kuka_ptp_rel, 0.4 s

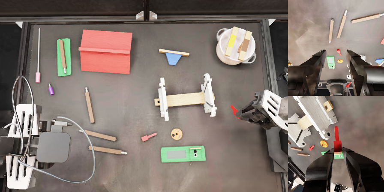R joints -25 -46 66 11 39 83, 69 -263 120, 8 51 -86, -41 -76 -49, 13. L joints -3 -27 33 3 68 -2, -2 202 212, -1 -31 -95, 100 -1 0, 35. Camera 4 -1 705, 20 1 -98, -1 -100 -1

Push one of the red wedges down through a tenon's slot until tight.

R: PTP_REL {A1 -16.08, A2 2.79, A3 -1.04, A4 16.89, A5 5.67, A6 -11.14}
R: GRIP(0.0)
L: GRIP(36.6)
